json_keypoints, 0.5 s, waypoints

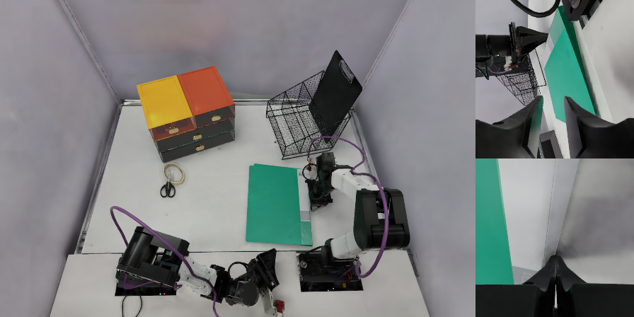R 208 -287 18, 12 9 -99, 5 -100 -8, 0. L 20 -108 81, 45 -83 -34, -22 27 -94, 23. Camera -162 9 970, 53 -1 -85, -2 -100 0
{"right": {"points": [194.2, -296.9, 136.5, 207.6, -276.6, 18.6, 208.5, -296.5, 16.9]}, "left": {"points": [-34.2, -9.1, 122.5, 14.8, -102.4, 61.1, 24.2, -114.1, 101.7]}}

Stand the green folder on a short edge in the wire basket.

{"right": {"points": [192.7, -232.3, 137.8, 208.2, -213.6, 19.9, 208.3, -233.6, 18.4]}, "left": {"points": [-34.0, -8.8, 122.8, 14.6, -101.8, 60.7, 24.2, -113.9, 101.9]}}
